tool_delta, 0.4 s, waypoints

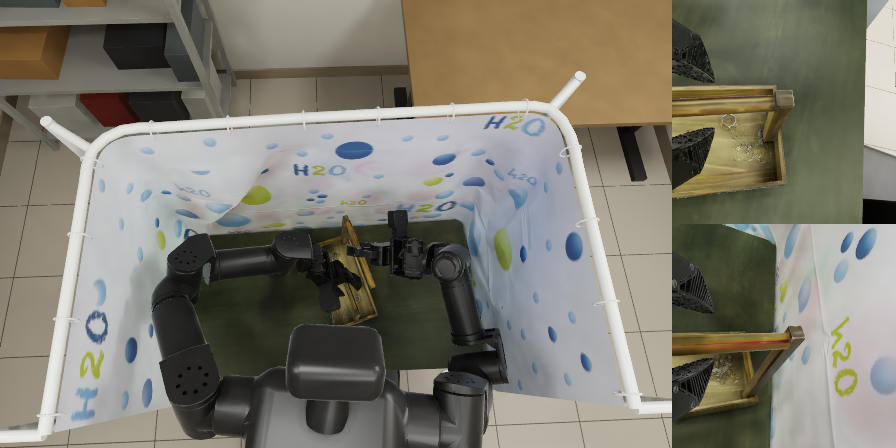R 67 1269 355, -58 74 35, 82 52 26, 44. L 58 1369 240, 43 89 -17, -89 38 -26, 44. Camera 1506, 1 95 32, 100 -1 0

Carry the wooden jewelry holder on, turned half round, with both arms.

R467505480503477502501 L527505507479449499501
